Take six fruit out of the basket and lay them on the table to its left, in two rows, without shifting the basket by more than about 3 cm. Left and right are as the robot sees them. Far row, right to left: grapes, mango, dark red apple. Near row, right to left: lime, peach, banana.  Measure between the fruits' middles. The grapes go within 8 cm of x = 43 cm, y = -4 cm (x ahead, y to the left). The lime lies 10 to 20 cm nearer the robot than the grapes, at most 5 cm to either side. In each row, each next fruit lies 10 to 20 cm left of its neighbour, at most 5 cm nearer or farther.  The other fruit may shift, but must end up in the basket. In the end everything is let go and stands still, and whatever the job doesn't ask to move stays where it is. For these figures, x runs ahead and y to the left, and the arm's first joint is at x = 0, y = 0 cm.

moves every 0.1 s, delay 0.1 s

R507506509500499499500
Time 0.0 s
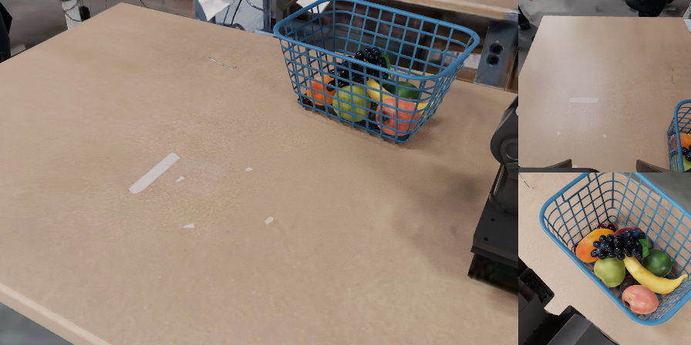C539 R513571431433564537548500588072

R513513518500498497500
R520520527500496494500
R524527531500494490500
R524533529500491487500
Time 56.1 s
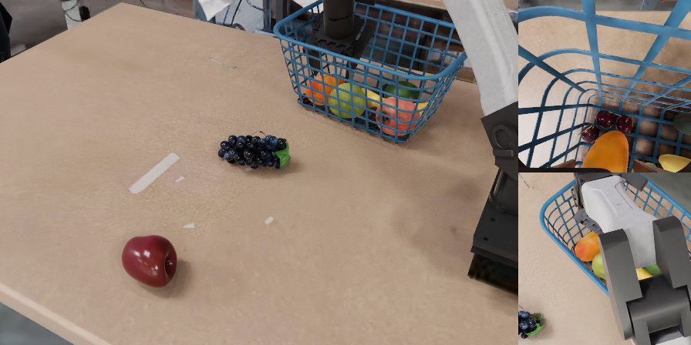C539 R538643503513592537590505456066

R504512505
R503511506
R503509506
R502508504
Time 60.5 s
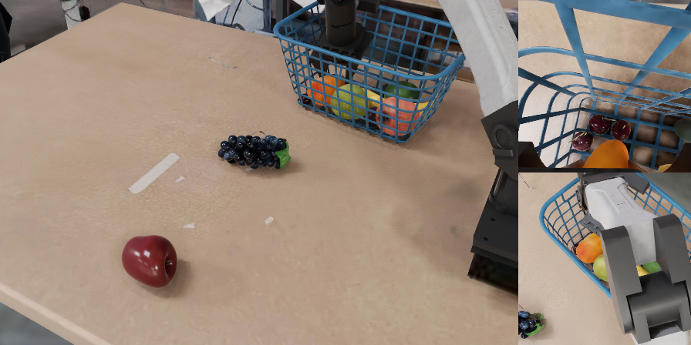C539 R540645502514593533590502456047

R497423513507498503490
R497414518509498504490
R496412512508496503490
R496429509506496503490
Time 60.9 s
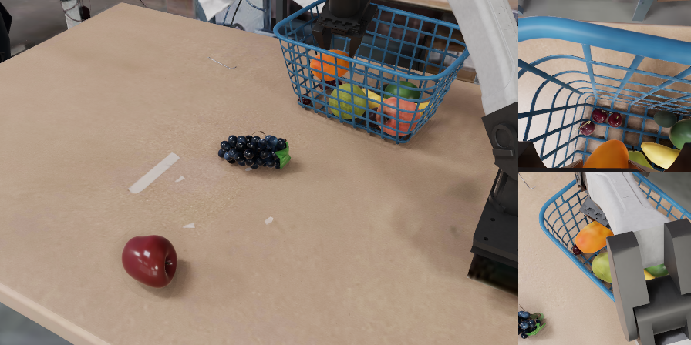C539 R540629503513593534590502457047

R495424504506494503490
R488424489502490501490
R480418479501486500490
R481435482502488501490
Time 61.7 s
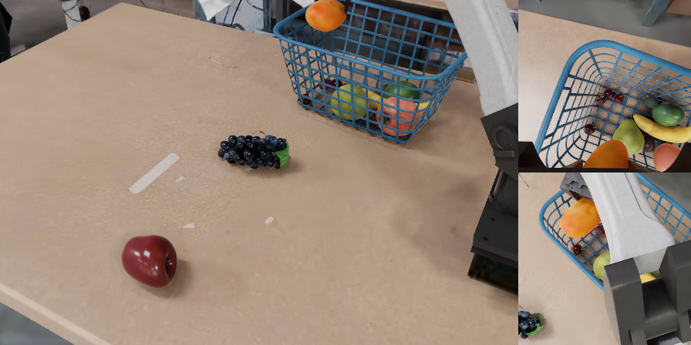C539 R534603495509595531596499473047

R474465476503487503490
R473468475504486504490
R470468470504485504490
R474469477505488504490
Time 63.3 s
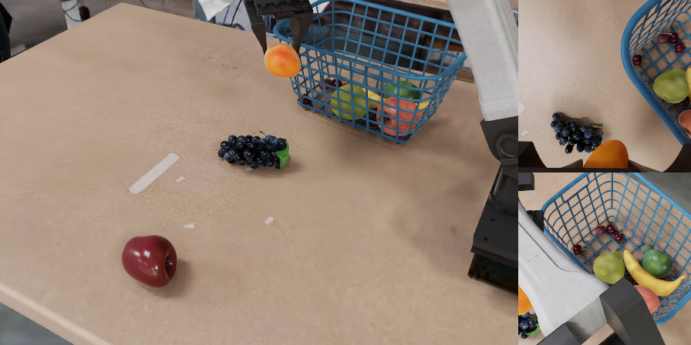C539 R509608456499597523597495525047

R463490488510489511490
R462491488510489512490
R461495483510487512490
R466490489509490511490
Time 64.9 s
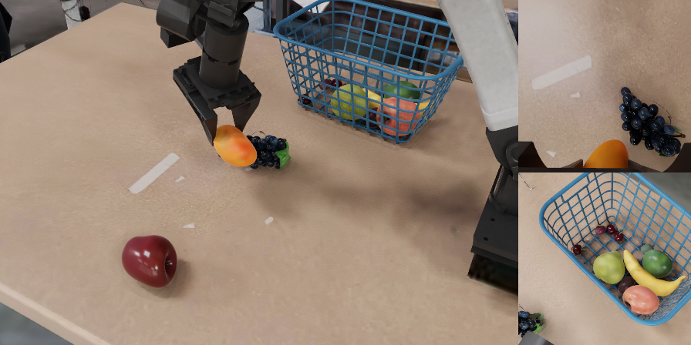C539 R487629427479594528580499560047

R468516487507492507490
R467513490507492508490
R467513491507493509490
R471508494506494508490
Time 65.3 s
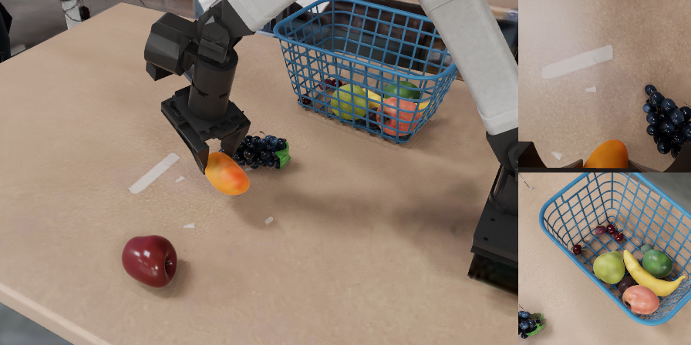C539 R483638421477593529574498567047

R474507496506495507490
R475504499506496507490
R475504500506497507490
R478504498505497507490
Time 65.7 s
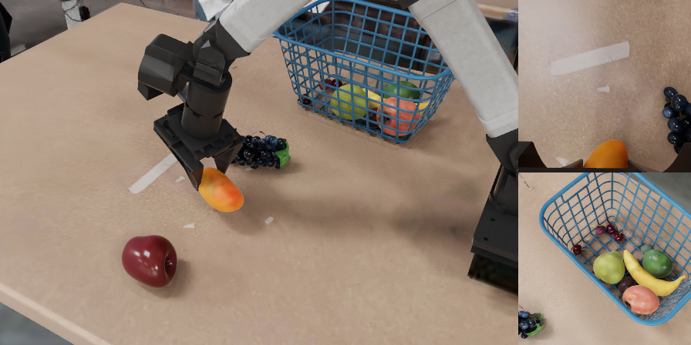C539 R481643419475592530572497570047

R479503498504497507490
R481499500504498506490
R480498501504498506490
R480498502504498506490
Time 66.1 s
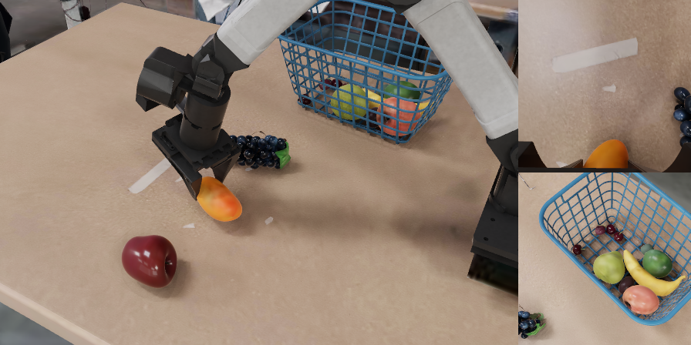C539 R480646417474592530571497571047

R480499501504498507490
R481500501504498506490
R481497501504498506490
R482495501503498506490
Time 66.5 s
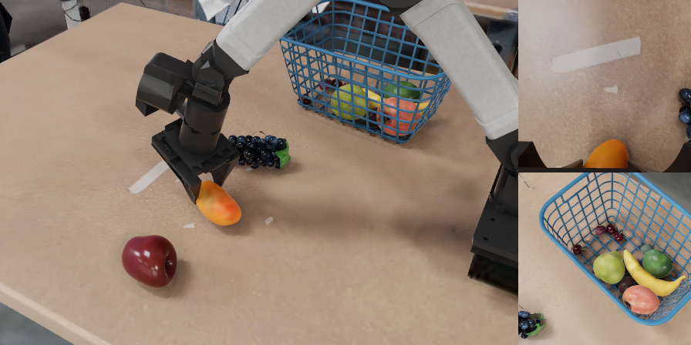C539 R479648417474592530570497571047

R482495501503499506490
R482495501503499506490
R483495501503499506490
R483495501503499506490
R484495501503499505527
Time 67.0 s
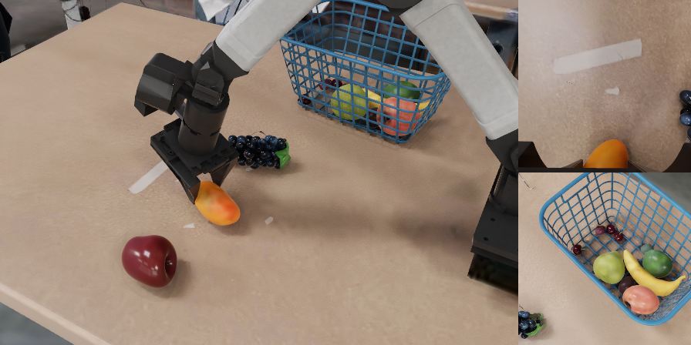C539 R478648417472591531570497571047

R488496501502499504527
R491496501501499503526
R494495502501500502507
R496494502
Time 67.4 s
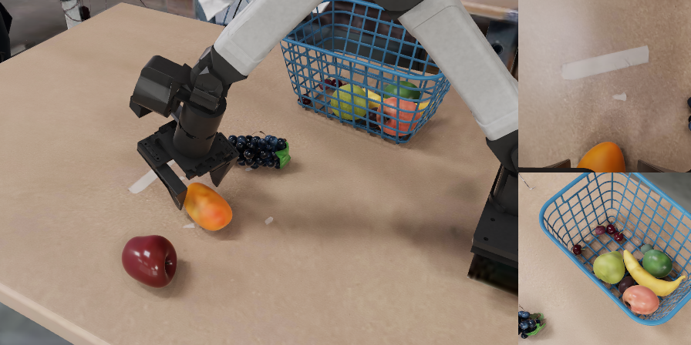C539 R476648417469590532569498572075

R498495502
R500497501
R501498500
R502498500
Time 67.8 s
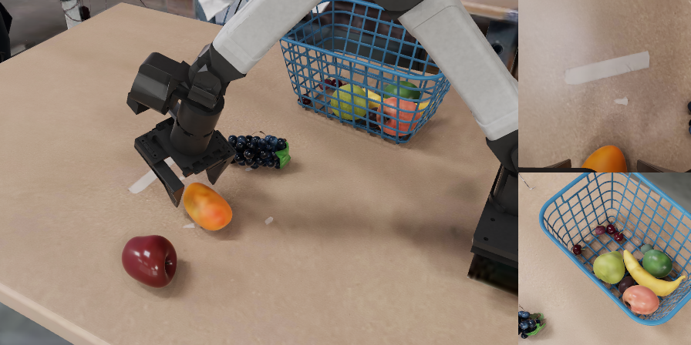C539 R475647418468589533569498572074

R502499500
R501499500
hold
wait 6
R506484498499500500500
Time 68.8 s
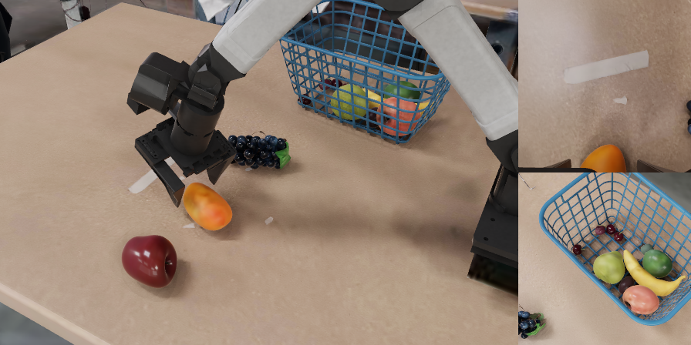C539 R475647418469589533569498572074

R512470496
R522451499497499500500
R530437503496498500500
R540436510495497499500
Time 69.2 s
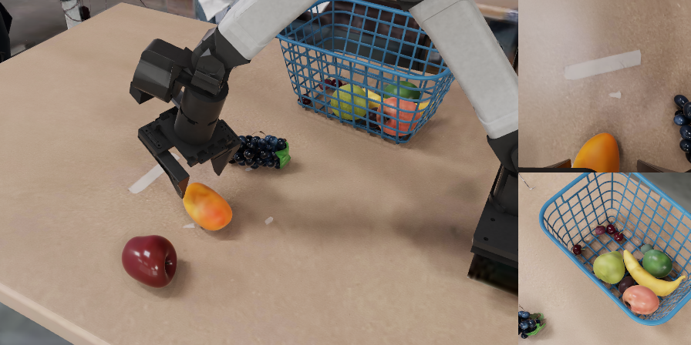C539 R478639417469589532569498572074

R549444517494497497500
R560459522492496493500
R565468521492495491500
R561477516492493491500
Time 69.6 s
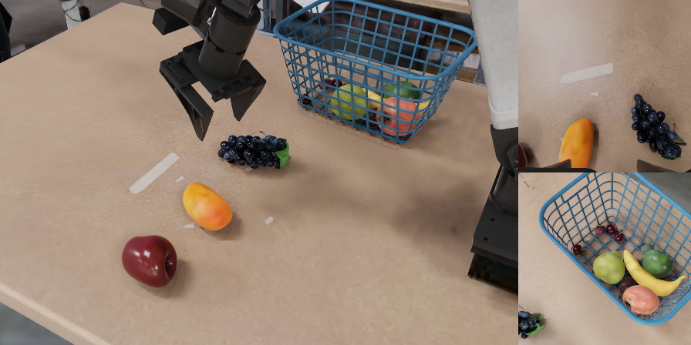C539 R488618425467590530569501573074

R555481511492493492500
R548483509492492494500
R534490503493493496500
R534490504494494496500
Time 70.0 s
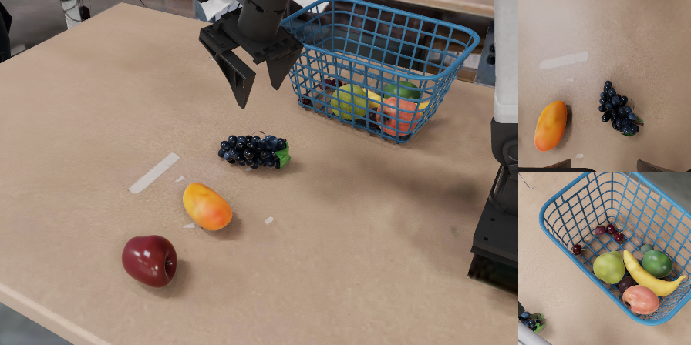C539 R504609433472593524566501575074

R535488506494494497500
R539483511494494497500
R531485509495496498500
R530484510496495499500
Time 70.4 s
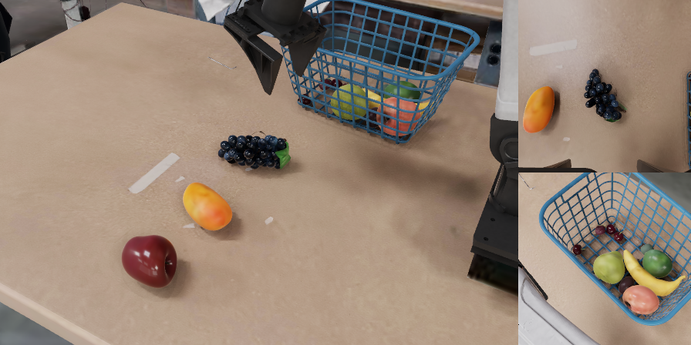C539 R515606438475595519564501577074

R529482511496494500500
R534479514495494500500
R527482512496496501500
R528483512497495501500
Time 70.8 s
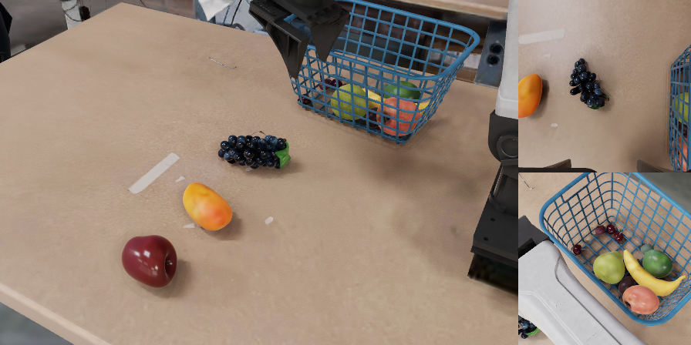C539 R522603443477596515562503578074

R529486511496494500500
R534485514495493500500
R527487512496495501500
R528490513496495501500
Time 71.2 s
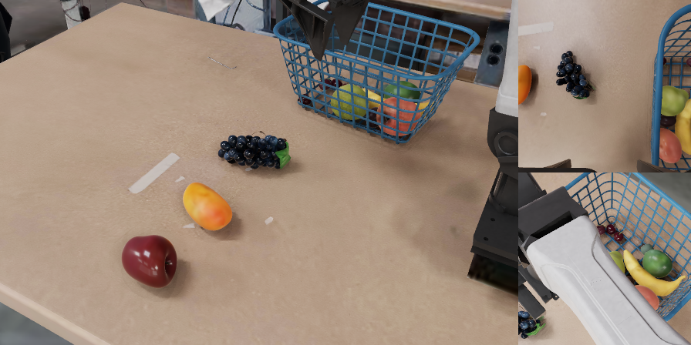C539 R531598449477597512560504580074

R530494511494493500500
R534495514493493500500
R527498512495495500500
R528504512494495499500
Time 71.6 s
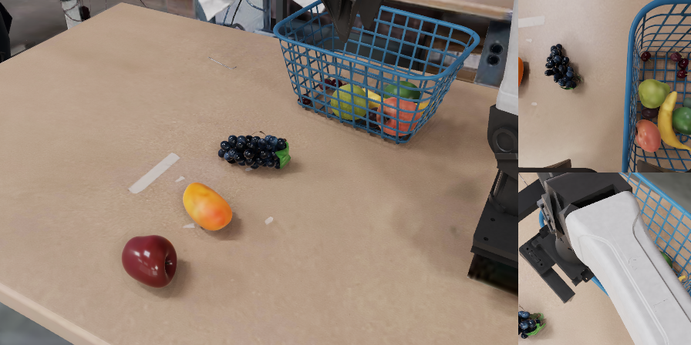C539 R541594455477597509558506581074

R529508511492493499500
R533508516492493500500
R527507514494495500500
R528510512494495500500
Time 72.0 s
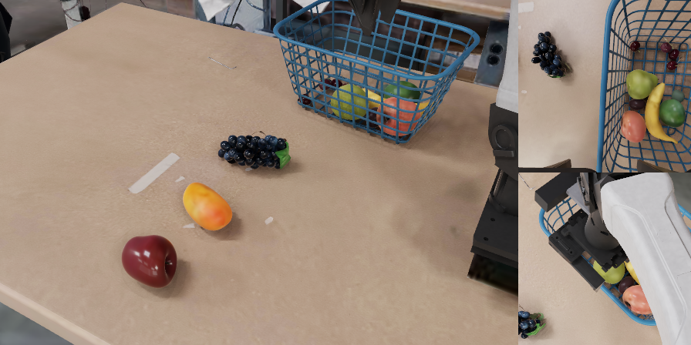C539 R553595461479598503556509582074

R527513512493494501500
R532517515492494501500
R526515513494496501500
R524522509495495501500
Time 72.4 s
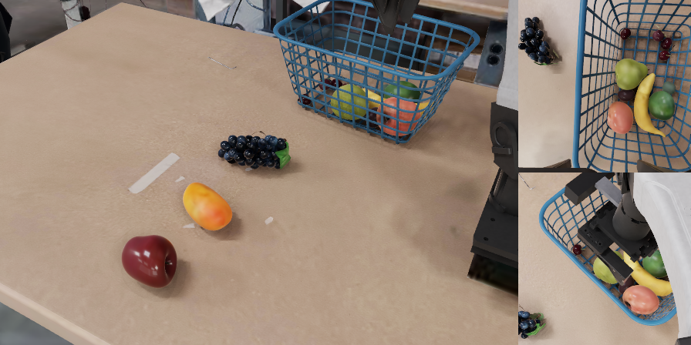C539 R561598466480598498553513584074

R521526506495494501500
R522532506495494501500
R520532505494496501500
R515533502495497501500
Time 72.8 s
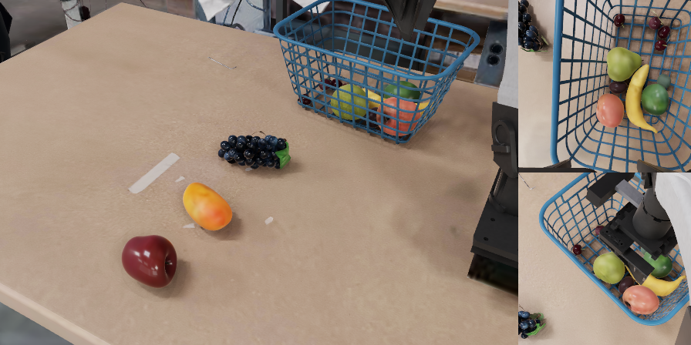C539 R568603468481598494550516585074

R507530501497497501500
R503529499498497501500
R502527499
R503525500
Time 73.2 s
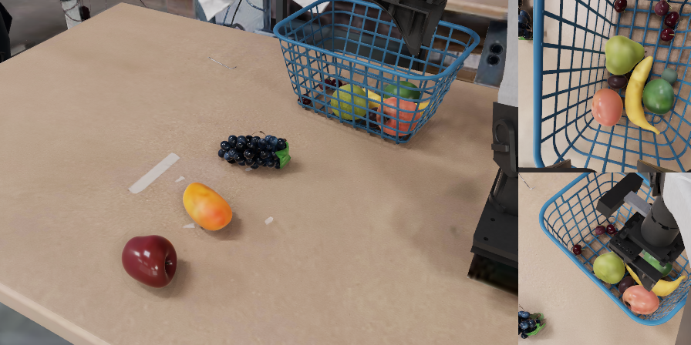C539 R571609468481598490548518586074

R503522501
R503521501
R504520501
R504521499
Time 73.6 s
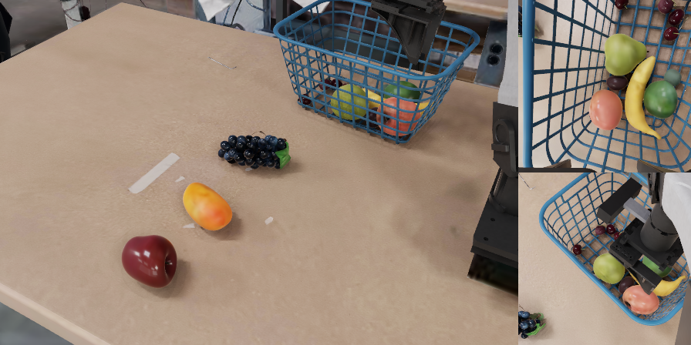C539 R571613468481598490547518587074

R504520499498500500500
R503517499
R503514500
R502512499
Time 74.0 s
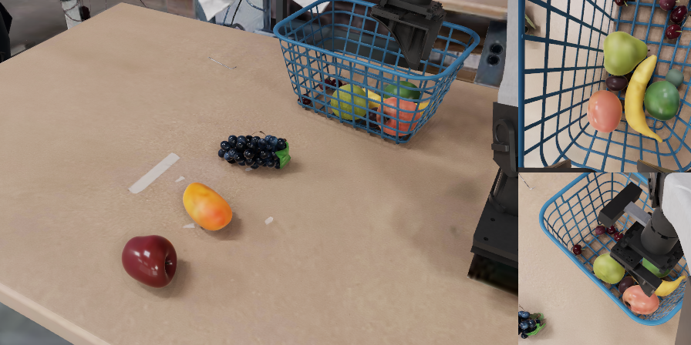C539 R572615468481598490546518587074

R503511499
R503511498
R503511498
R502510498
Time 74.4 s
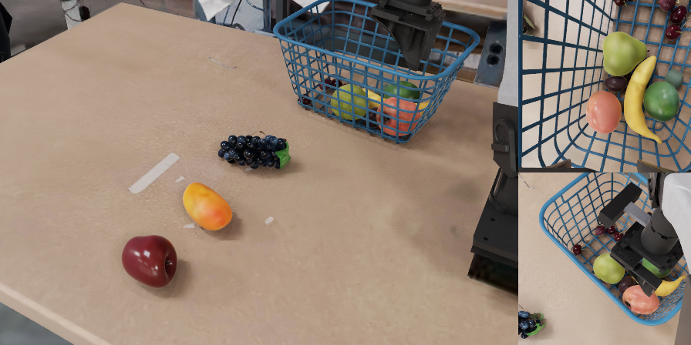C539 R572617468481598489546518587074

R502506499
R500502500
hold
hold
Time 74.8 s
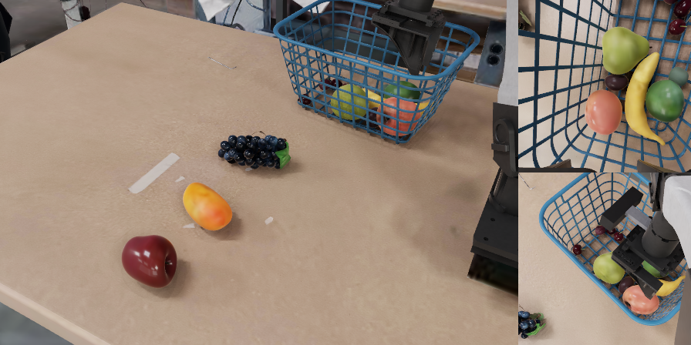C539 R572618468482598488547519586074

hold
hold
R499503500499498502500
R498507500499496504500
R496513501498492507500
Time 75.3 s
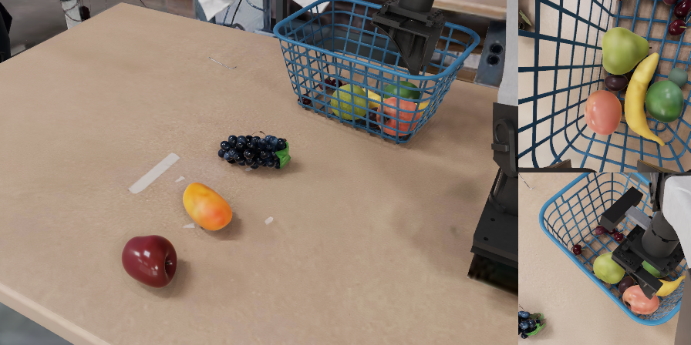C539 R572619468481598488546519587074

R495518502498489510500
R493521503497487512500
R492522503498485513500
R489525503499486513500
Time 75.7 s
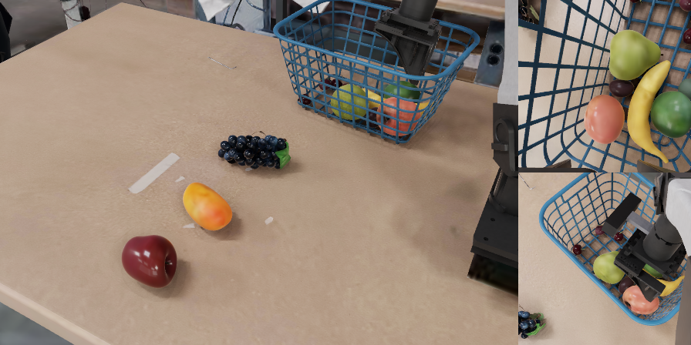C539 R572625468474595482534527590074

R487527502500487512500
R489519501501491509500
R489518500501494506500
R489516501502497504500
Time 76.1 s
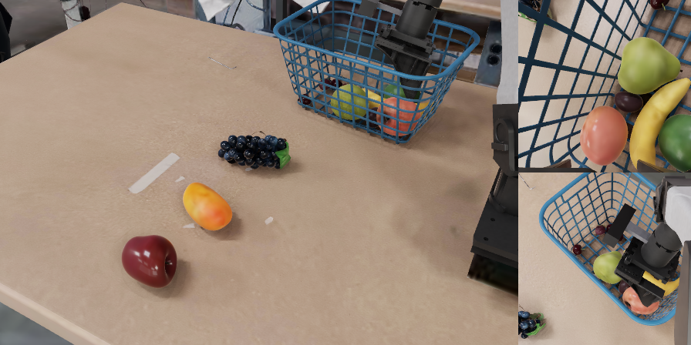C539 R570632467468592478523530593074

R489517501501498503500
R491514500
R491512500
R490510500
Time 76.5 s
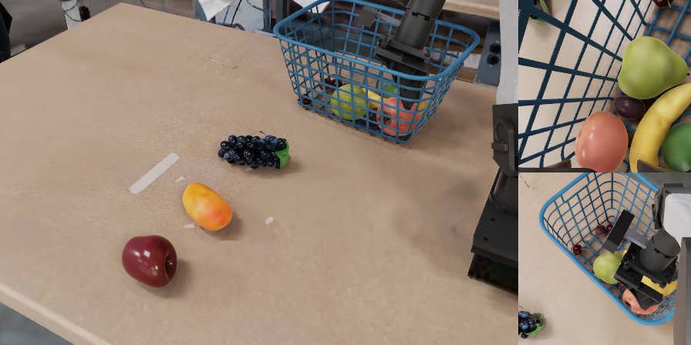C539 R569636467467592479522530593074

R489510500
R489511499
R491508498
R491508498
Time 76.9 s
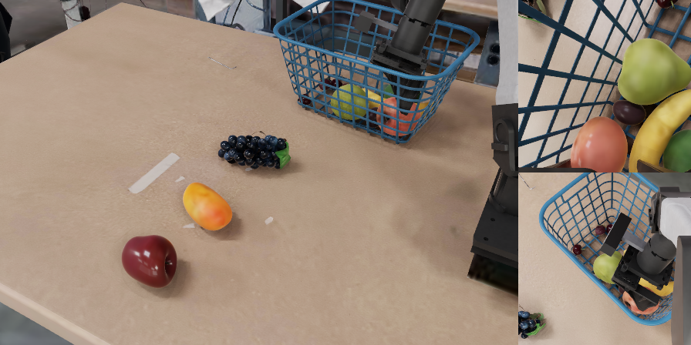C539 R568639467467592479521529593074

R491508498
R491507499
R492505498
R493504499
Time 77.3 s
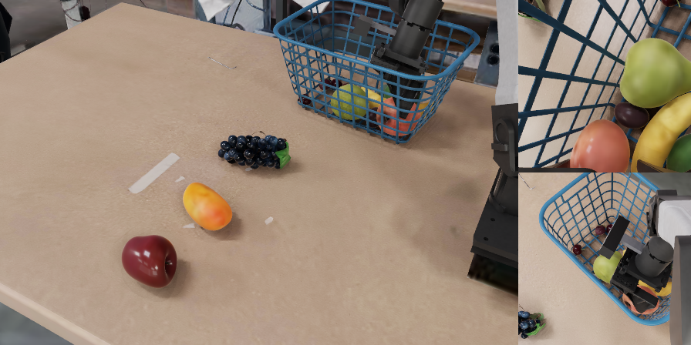C539 R568640467467592479521529593074

R493504498
R493504498
R493504498
R494504499
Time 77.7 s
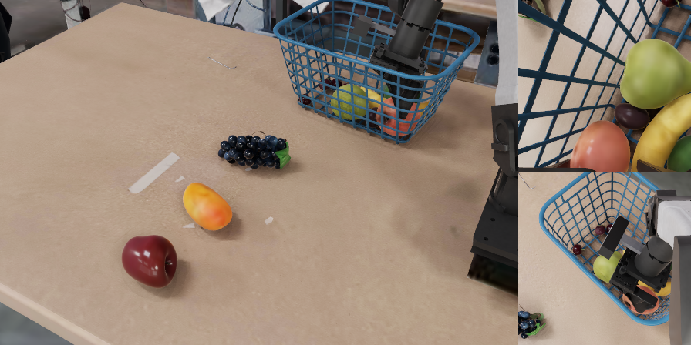C539 R567640466466592479521529593074

R496503500500500501460
R499502501501501500460
R501500502501501500460
R501500502501500500460
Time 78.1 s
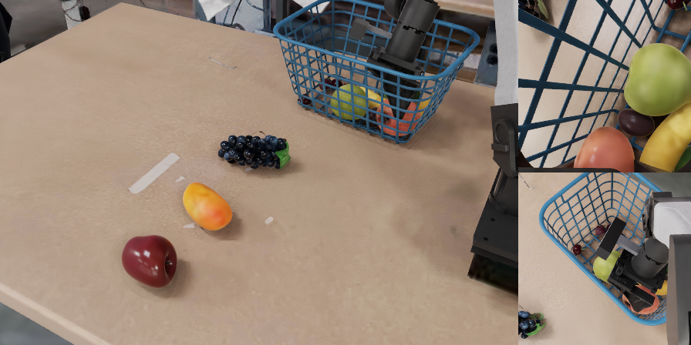C539 R566641466466591477521531593060

R501499502501500500460
R501499502501500500460
R501500502
R501499502
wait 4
R502489503
R504479505
R503459508503499500490
R502439511504498500490
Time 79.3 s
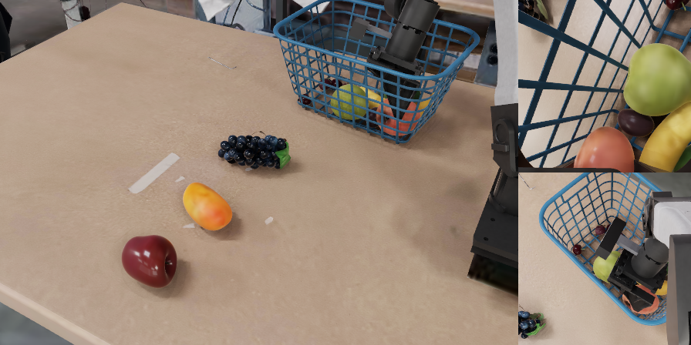C539 R565640466466591478521531593060

R500421509506497500490
R499410505506496500490
R497409495507494500490
R497412486506492501490
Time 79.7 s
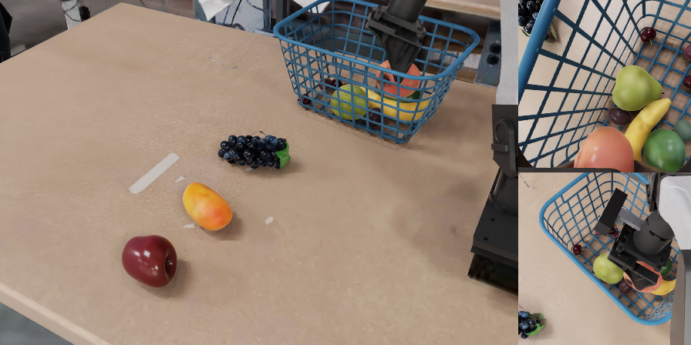C539 R564618474464592488518520596060

R493420472508488502490
R490425464511485503490
R485441456512484503490
R482455452511485504490
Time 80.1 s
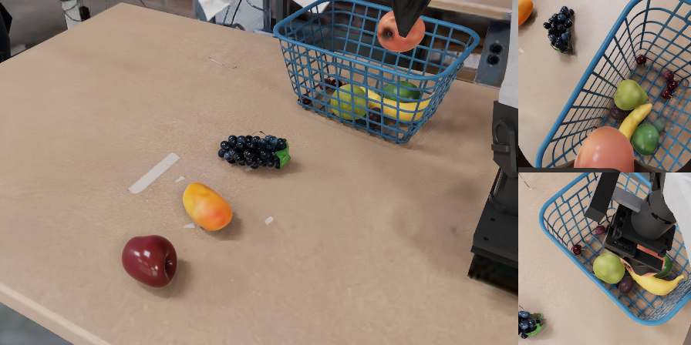C539 R561596469461592498506505600060

R482472454508487503490
R480485458507488503490
R478491461509489503490
R475493460511489504490
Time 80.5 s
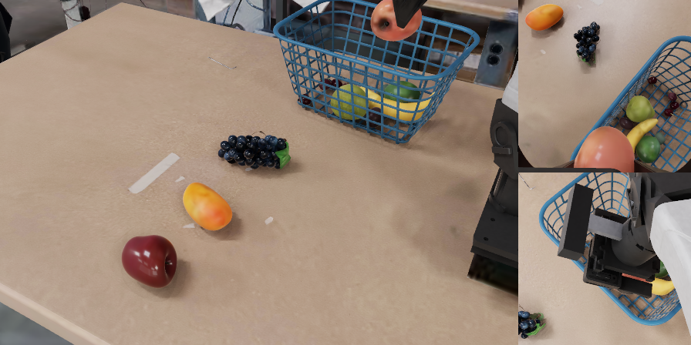C539 R554591455459591500492497600060

R482491472509493503490
R484494475509495503490
R483501476510495503490
R482508468510494502490
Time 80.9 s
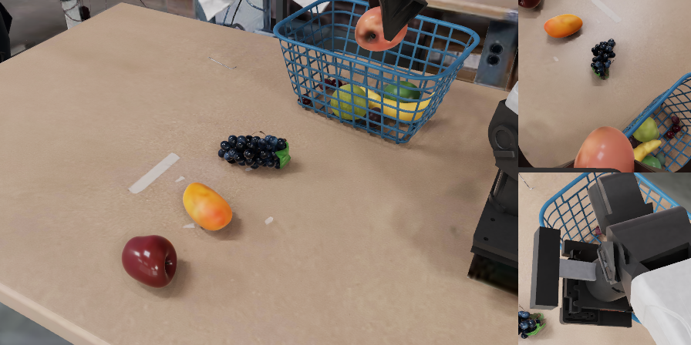C539 R547591446455589504482486597060

R486503473508496501490
R486503478509497502490
R485507480510498502490
R484514474510497502490
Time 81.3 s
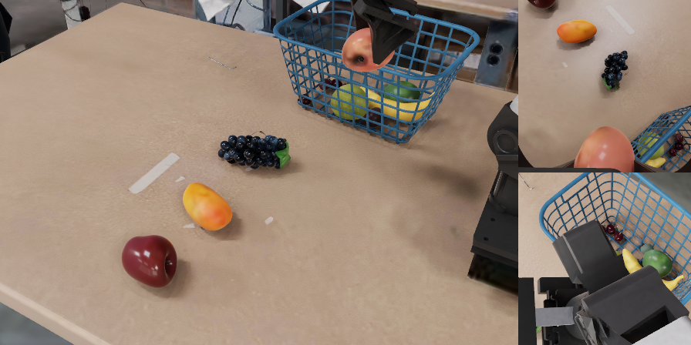C539 R541595436453588507473478594060

R488509479507498502490
R488509483508499502490
R485510484509499503490
R482517476510497502490
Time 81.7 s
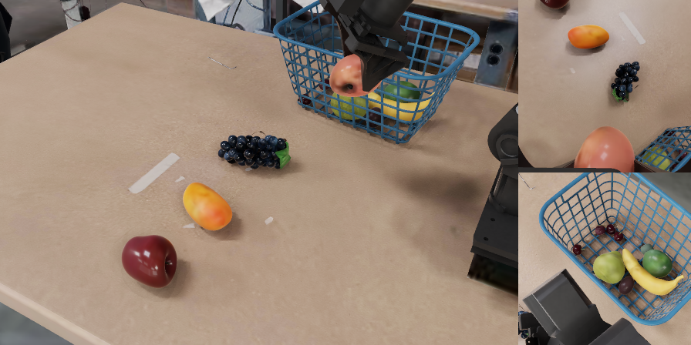C539 R536602427451587509467472590060

R488511481507499502490
R488511485508501503490
R486511486509501504490
R483517479510499504490
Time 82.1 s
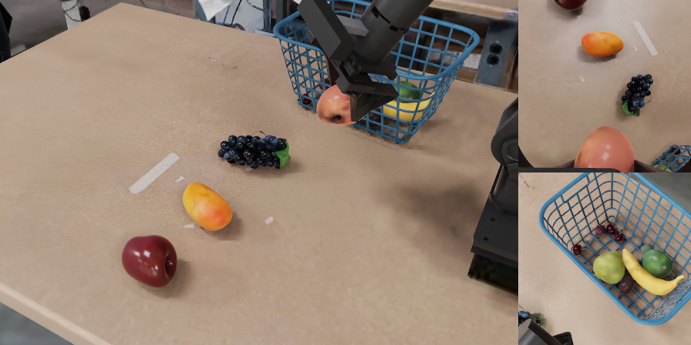C539 R532609419450586512461465585060

R487512484507500503490
R487512488508501503490
R484514488509501504490
R482522481509499503490
